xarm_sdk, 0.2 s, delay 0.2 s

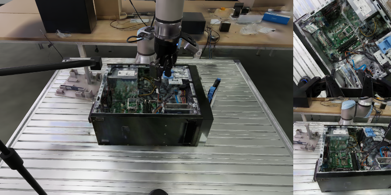R 536 75 281, -2 -2 -100, -82 57 1, 60. Camera 1095 35 688, -75 -2 -67, -3 100 0
arm.set_servo_cartesian([535.9, 75.2, 281.3, 179.4, -1.5, -124.4])
arm.set_gripper_position(579)

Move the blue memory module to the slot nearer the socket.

arm.set_servo_cartesian([491.5, 44.5, 230.7, 179.8, -0.6, -163.4])
arm.set_gripper_position(220)
